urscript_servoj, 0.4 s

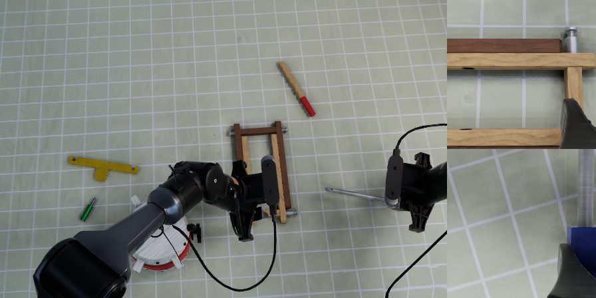R joints -14 96 -52 24 52 -106, 287 -302 46, 6 26 -97, 97 -24 -1, 19. L joints -39 110 -72 -34 39 73, 281 -41 53, 2 -50 -87, -100 -3 0, 22. Camera -5 42 1074, 37 -2 -93, -4 -100 0
servoj([-0.2488, 1.6730, -0.9116, 0.4144, 0.9131, -1.8418]) # right
rq_move(206) # right
servoj([-0.6879, 1.9252, -1.2504, -0.5952, 0.6842, 1.2744]) # left
rq_move(198) # left

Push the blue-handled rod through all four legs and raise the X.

servoj([-0.2081, 1.7243, -0.9837, 0.4048, 0.9276, -1.8361]) # right
rq_move(255) # right
servoj([-0.6470, 1.9346, -1.2523, -0.6912, 0.7036, 1.2873]) # left
